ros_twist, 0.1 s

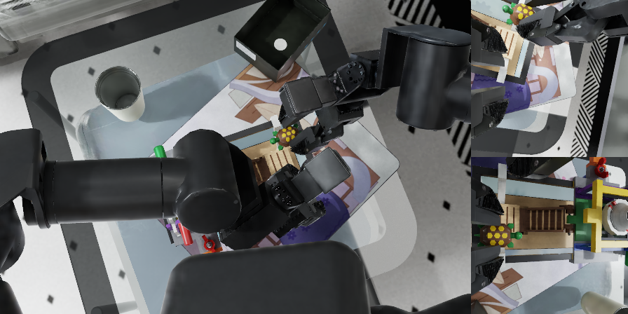R 344 -163 171, 0 46 -89, 100 1 0, 25. L 238 -146 195, 15 -45 -88, -96 -28 -3, 26. Camera 130 16 1174, 20 -7 -98, -33 -94 0

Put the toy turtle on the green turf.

right_twist: {linear: {x: 0.000, y: 0.000, z: 0.000}, angular: {x: 0.00, y: 0.00, z: 0.00}}
right_gripper: {position: 0.000}
left_twist: {linear: {x: 0.008, y: 0.038, z: 0.025}, angular: {x: 0.25, y: -0.28, z: -0.67}}
left_gripper: {position: 0.042}
